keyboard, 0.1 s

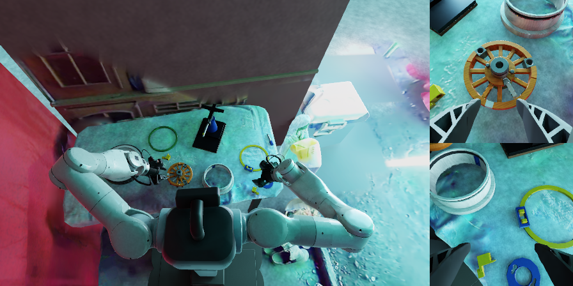R 224 1199 504, -41 85 32, 61 0 79, 80. L -253 1226 528, 50 85 17, 30 1 -95, 44. Camera 1320, 0 86 50, 100 0 0

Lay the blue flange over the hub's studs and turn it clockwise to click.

R> d10 f1 e2
